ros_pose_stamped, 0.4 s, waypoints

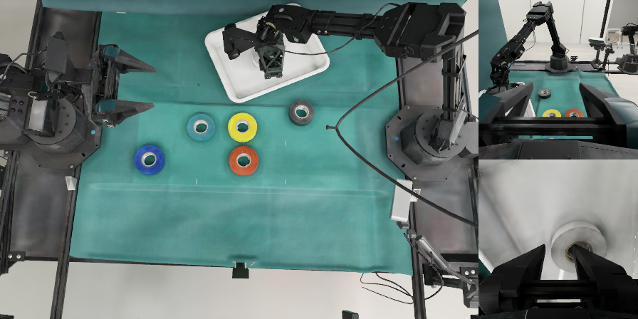R 215 -56 8, 1 0 -100, 99 16 1, 37. L 1 188 288, 1 -100 -1, -100 -1 0, 65. Camera -299 13 935, 25 0 -97, 3 -100 1
right_pose: {position: {x: 0.2154, y: -0.0562, z: 0.0080}, orientation: {x: 0.648, y: 0.761, z: 0.004, w: 0.003}}
right_gripper: {position: 0.0370}
left_pose: {position: {x: 0.0015, y: 0.1876, z: 0.2883}, orientation: {x: 0.504, y: -0.499, z: 0.501, w: 0.496}}
left_gripper: {position: 0.0652}

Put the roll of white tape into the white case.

right_pose: {position: {x: 0.2180, y: -0.0505, z: 0.0828}, orientation: {x: 0.648, y: 0.761, z: 0.007, w: 0.000}}
right_gripper: {position: 0.0373}
left_pose: {position: {x: 0.0016, y: 0.1876, z: 0.2883}, orientation: {x: 0.504, y: -0.499, z: 0.501, w: 0.496}}
